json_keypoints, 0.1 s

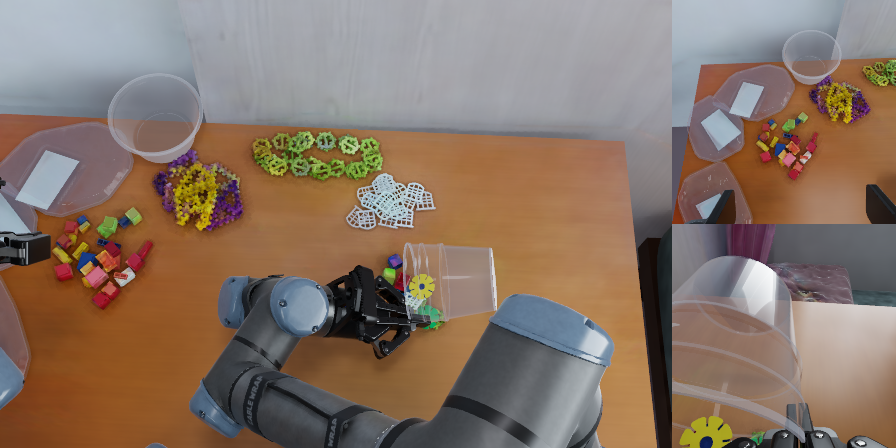R 393 -163 95, 8 -89 -45, -99 -10 3, 5. L 373 367 434, 50 1 -87, 0 -100 -1, 87. Camera 12 -45 1354, 39 2 -92, 4 -100 0
{"right": {"points": [383.2, -56.5, 149.6, 405.1, -161.8, 95.0, 380.6, -164.4, 95.6]}, "left": {"points": [313.2, 365.6, 538.3, 372.6, 312.9, 433.6, 372.7, 420.2, 434.6]}}

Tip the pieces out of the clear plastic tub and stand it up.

{"right": {"points": [378.2, 51.4, 149.9, 398.0, -54.1, 95.4, 377.8, -56.2, 95.8]}}
